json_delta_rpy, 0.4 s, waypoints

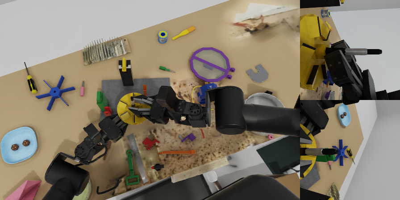R 398 -4 182, 60 71 -37, 76 -65 0, 28. L 398 11 124, 34 -94 -1, -94 -34 -1, 11. Camera 167 39 822, 33 -14 -93, -38 -92 0

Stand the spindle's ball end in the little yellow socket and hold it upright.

{"right": {"position": {"x": -0.4, "y": 0.4, "z": -0.3}, "grip": 0.00}, "left": {"position": {"x": -0.1, "y": 0.0, "z": 0.0}, "rotation": {"roll": -0.1, "pitch": 0.0, "yaw": 0.0}, "grip": 0.00}}
